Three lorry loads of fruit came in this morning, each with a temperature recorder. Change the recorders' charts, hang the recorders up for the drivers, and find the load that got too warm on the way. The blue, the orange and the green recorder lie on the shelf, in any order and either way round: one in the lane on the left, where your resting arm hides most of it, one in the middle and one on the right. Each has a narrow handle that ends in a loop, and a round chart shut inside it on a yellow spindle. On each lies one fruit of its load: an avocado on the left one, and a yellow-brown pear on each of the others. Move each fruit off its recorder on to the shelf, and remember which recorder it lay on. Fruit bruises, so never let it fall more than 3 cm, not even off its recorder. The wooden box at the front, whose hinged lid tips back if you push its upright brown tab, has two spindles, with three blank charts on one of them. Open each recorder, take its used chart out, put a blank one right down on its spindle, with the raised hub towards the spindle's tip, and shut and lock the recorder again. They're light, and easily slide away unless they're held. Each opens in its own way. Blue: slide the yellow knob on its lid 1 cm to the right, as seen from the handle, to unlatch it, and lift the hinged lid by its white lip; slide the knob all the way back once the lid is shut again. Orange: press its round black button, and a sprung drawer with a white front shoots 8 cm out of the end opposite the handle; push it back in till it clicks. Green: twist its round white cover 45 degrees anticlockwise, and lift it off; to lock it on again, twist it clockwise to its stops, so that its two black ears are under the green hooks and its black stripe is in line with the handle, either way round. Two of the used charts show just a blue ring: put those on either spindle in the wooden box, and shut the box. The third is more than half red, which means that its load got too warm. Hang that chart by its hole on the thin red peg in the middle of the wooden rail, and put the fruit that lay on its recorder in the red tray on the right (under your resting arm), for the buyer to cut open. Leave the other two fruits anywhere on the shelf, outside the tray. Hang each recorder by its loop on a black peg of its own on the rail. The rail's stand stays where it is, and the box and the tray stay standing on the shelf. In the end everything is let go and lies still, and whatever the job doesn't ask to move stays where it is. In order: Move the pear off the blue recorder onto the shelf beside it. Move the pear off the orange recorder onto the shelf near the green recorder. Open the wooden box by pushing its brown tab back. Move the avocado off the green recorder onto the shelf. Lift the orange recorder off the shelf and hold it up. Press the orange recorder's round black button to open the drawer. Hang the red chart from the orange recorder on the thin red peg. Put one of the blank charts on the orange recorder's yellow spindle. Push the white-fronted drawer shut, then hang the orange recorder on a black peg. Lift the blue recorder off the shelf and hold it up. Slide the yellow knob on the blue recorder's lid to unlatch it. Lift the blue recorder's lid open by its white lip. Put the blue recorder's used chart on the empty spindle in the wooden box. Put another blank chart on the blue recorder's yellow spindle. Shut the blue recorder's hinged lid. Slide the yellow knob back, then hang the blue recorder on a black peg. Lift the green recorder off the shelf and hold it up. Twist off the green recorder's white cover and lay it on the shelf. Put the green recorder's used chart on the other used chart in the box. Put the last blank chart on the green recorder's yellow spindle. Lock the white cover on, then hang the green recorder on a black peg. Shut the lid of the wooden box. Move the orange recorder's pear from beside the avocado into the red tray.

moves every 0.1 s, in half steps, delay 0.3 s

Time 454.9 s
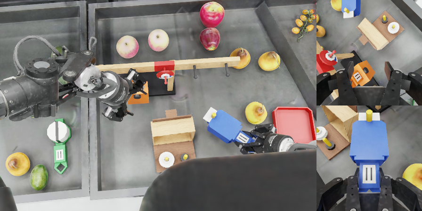C571 R562738308447579530553504585039e616630270 L489700324537593506550475583065e427603285

R443454516502478502490 L504490496486482499500
R439456514502474500490 L507492492484478497500
R437460514502474500490 L507494492486480497500e514486503
R435462513502474502490 L503494490486480497500e512480503
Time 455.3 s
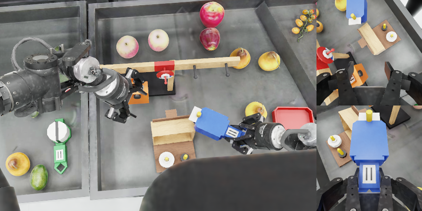C571 R552729309443579520538504592039e615624274 L490699322539592499537485592065e430601286

R431464513502474500490 L505490492488480499500
R433466515504476500490 L507492488490480499500
R437466514504478502490 L509492487492480497500
R447472510504480502490 L509492487494480496500
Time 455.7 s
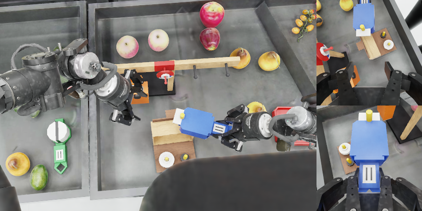C571 R540723310440580509521505598039e609621279 L491697319542591495521495598065e430600286

R455476511504482502490 L505492488496484498500e496482496
R463480509504486500490 L503494490498488498500e502480498
R469482508504490500490 L502496496500492500500
R478486504502494502490 L500498496
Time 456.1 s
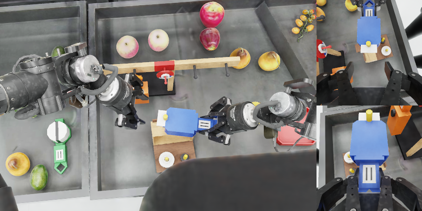C571 R530718311439579501507504600039e603620284 L493696316545589497507500600065e429598286

R484490505502494502490 L498498498500494500500
R484490505502494500490 L500496498500492500500
R481488507502494500490 L502496498500494498500
R484486505502494502490 L502496498500494498500
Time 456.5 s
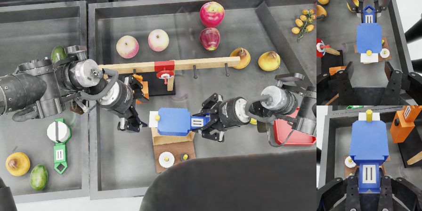C571 R526716311439579499501503600039e600619285 L494696315545589498503501600065e429596285

R484488505502494502490 L500498498500494500500e504490500
R486490505 L500498496500496500500e506490500
R490492505
R496494504
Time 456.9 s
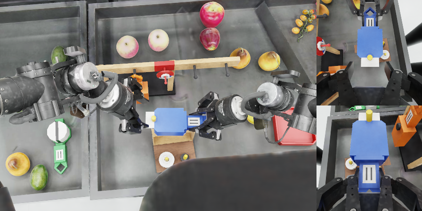C571 R523715312439579497498502600039e598619286 L494695314546589500498501600065e428596285

R498496504
R498496504
R496496504
R496494502
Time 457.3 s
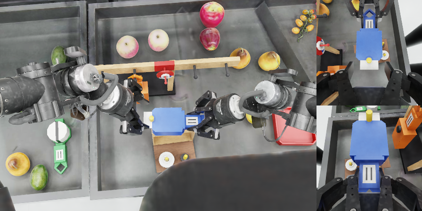C571 R522714312439579497497502600039e598618287 L494695314546589500498501600065e429595285

R498496502
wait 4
L500500500498500500465
L500500500500500500465
L500502502500500500476
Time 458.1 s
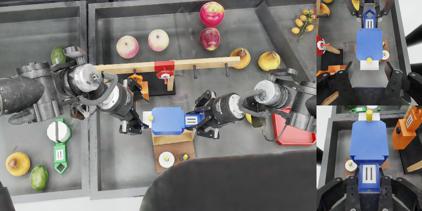C571 R522714312438579497497502600039e597618287 L494695314546589500498501600065e429595285

L500502498500500500493
hold
hold
hold
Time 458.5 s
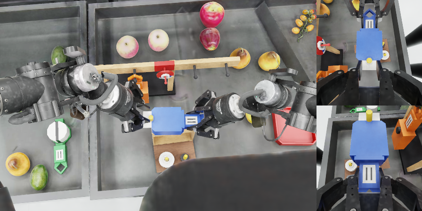C571 R522714312438579497497502600039e597618287 L494695314546589501497501600031e429595285

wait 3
L506512500
L510524501498500498500
L514532501
L514536499498502498500
L512526499
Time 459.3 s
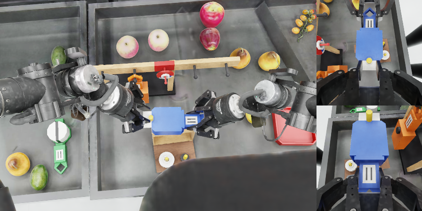C571 R522714312438579497497502600039e597618287 L495697314546589500497501600031e429597286

L506514500
L503504508
L503502516
L502500522
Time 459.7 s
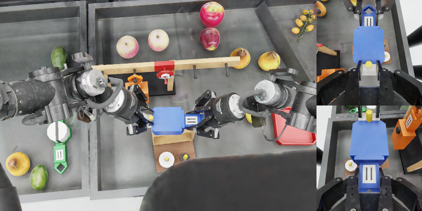C571 R522714312438579497497502600039e597618287 L497702314547588499498502600031e432601287

L502500524
L502498522
L502498522
L501498514
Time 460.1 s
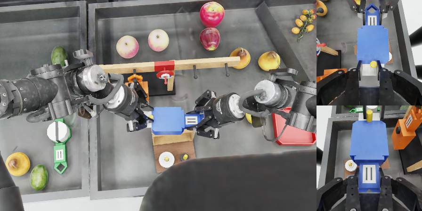C571 R522714312438579497497501600039e597618287 L497703317547588498498503600031e433602288

L498498506
L478502496e492490497
L461508489e482490493
L457520491500500498500
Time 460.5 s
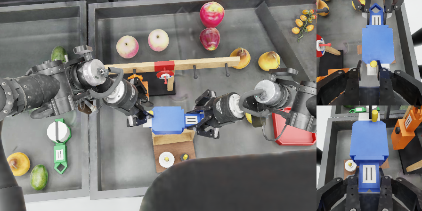C571 R522714312438579497497501600039e598618287 L497703320547588499498503600031e433602288

L460530493
L482536495
L508532499
L518506499
